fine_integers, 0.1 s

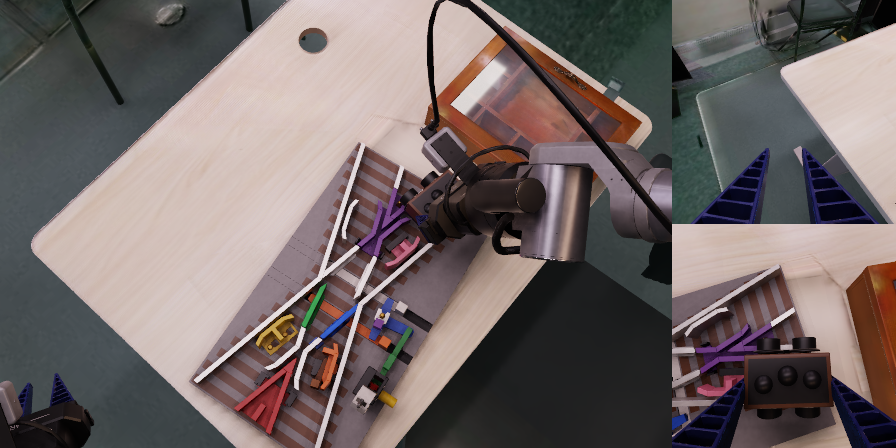R 423 -366 77, 50 11 -86, 20 -98 0, 80. L 443 210 115, 81 -13 -58, -16 -99 0, 33. Camera 169 -56 1024, 29 -16 -94, -48 -88 0
42299,-36642,7679,-29571,-3050,-8194,8002,44256,21032,11490,27134,-2206,14061,3343

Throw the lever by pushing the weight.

42265,-36537,7397,-29537,-3052,-8166,3914,44269,21051,11488,27137,-2203,14065,3448
